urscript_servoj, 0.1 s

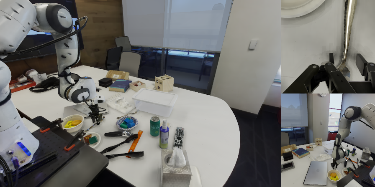R joints 11 50 2 -134 14 186 -3, 427 72 17, 0 0 -100, 2 100 0, 44. Camera -61 -624 649, 75 48 -46, 52 -85 -2
servoj([0.1857, 0.8757, 0.0279, -2.3462, 0.2507, 3.2389, -0.0507])
rq_move(129)

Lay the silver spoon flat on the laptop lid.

servoj([0.1904, 0.8819, 0.0294, -2.3437, 0.2682, 3.2444, -0.0288])
rq_move(169)
